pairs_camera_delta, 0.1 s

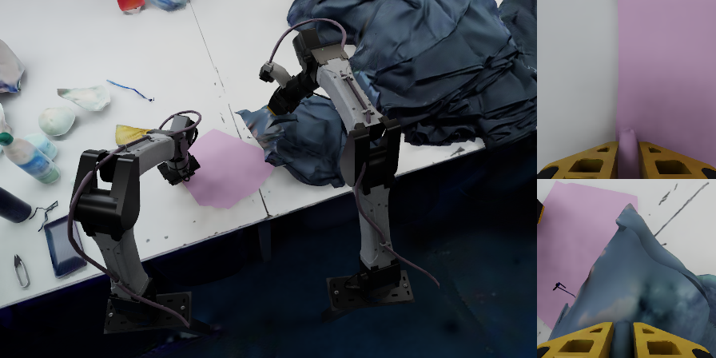R 12 -199 902, -61 29 74, 42 -68 61, 10. L -267 -9 998, -18 31 93, 80 -51 32, 9. Camera 890, -1 -47 -88

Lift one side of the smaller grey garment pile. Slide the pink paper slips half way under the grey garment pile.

R: position x=+0 y=+0 z=+0 grip=-4 | L: position x=+42 y=-18 z=+2 rotation rx=+1.0 ry=+1.2 rz=-2.8 grip=-4
